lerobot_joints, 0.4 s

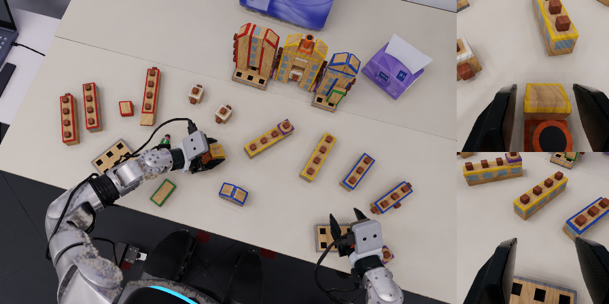R joints -3 -55 -9 -16 37 36 37, 318 -208 108, 70 51 -49, 61 -79 5, 49. L joints -28 53 -39 3 -48 16 -17, 350 110 39, 63 -60 -50, -69 -72 0, 47. Camera 137 -22 857, 26 12 -96, 43 -90 0
{"right_j1.pos": -2.7, "right_j2.pos": -54.6, "right_j3.pos": -9.4, "right_j4.pos": -16.2, "right_j5.pos": 36.7, "right_j6.pos": 36.1, "right_j7.pos": 37.0, "right_grip.pos": 59, "left_j1.pos": -28.3, "left_j2.pos": 52.7, "left_j3.pos": -39.1, "left_j4.pos": 3.2, "left_j5.pos": -47.9, "left_j6.pos": 15.8, "left_j7.pos": -16.6, "left_grip.pos": 57}

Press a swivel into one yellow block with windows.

{"right_j1.pos": 7.9, "right_j2.pos": -46.3, "right_j3.pos": -17.3, "right_j4.pos": -25.9, "right_j5.pos": 38.2, "right_j6.pos": 40.7, "right_j7.pos": 21.6, "right_grip.pos": 67, "left_j1.pos": -28.3, "left_j2.pos": 53.1, "left_j3.pos": -39.0, "left_j4.pos": 3.0, "left_j5.pos": -47.9, "left_j6.pos": 15.8, "left_j7.pos": -16.9, "left_grip.pos": 60}
